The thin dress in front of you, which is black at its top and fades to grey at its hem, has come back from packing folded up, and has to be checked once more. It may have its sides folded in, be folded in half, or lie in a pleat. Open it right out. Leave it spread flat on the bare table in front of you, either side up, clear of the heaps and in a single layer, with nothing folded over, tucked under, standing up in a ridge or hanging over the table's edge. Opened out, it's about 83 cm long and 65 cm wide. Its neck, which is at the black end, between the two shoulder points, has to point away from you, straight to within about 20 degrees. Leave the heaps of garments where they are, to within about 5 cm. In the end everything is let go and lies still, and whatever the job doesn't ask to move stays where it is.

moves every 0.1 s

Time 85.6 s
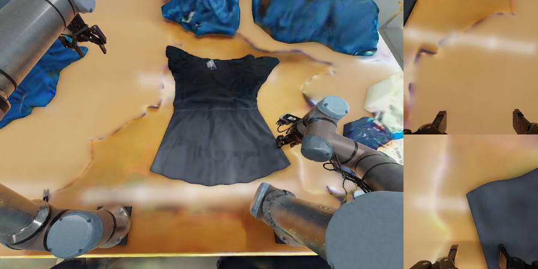C568 R597681308500600497400500493055 L388628389501600499402501482087

R521424503501501500533
R532418505502502500533
R539416507502503500533
R532435505502503500521
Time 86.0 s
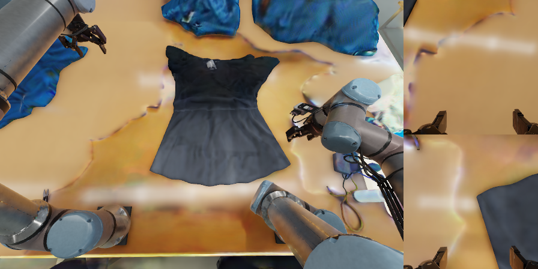C568 R603663310500600498400500494085 L388628389501600499402501482087

R533434505502503500506
R535433506502503500500
R539426507502503500500
R543420508502503500500
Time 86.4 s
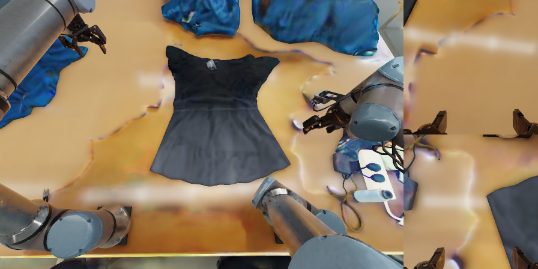C568 R612647311500600499400500497088 L388628389501600499402501482087

R534437506
R523456503
R513475501
R506487500
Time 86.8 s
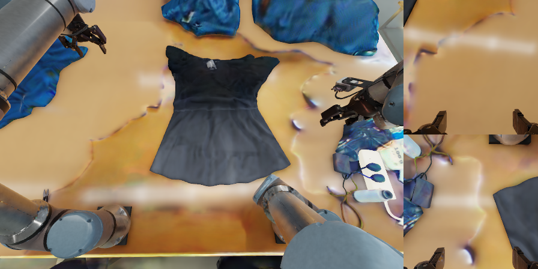C568 R618635312500600500400500498088 L388628389501600499402501482087

R503494500
R501497500
hold
hold
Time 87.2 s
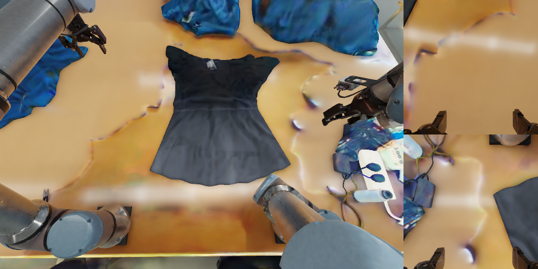C568 R619633312500600500400500499088 L388628389501600499402501482087

hold
hold
hold
hold
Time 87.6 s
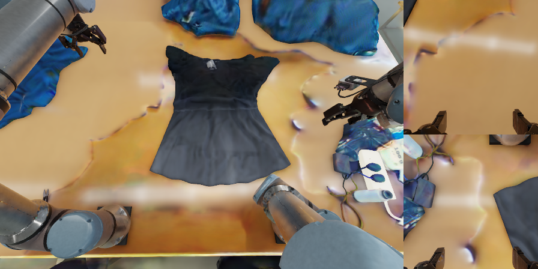C568 R619633313500600500400500499088 L388628389501600499402501482087

hold
hold
hold
hold
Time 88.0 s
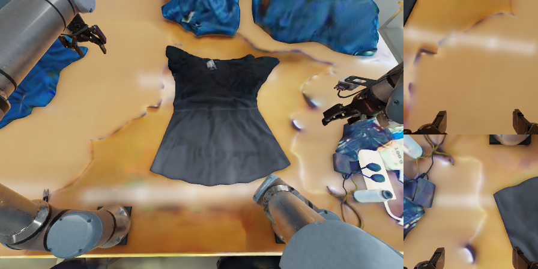C568 R619633313500600500400500498088 L388628389501600499402501482087

hold
hold
hold
hold
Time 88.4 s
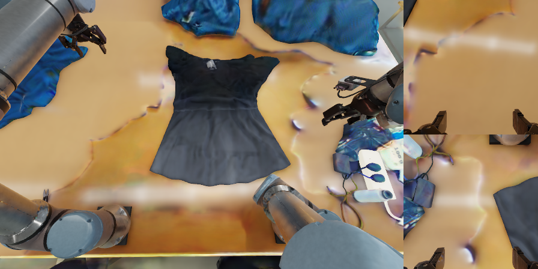C568 R619633313500600500400500498088 L388628389501600499402501482087

done
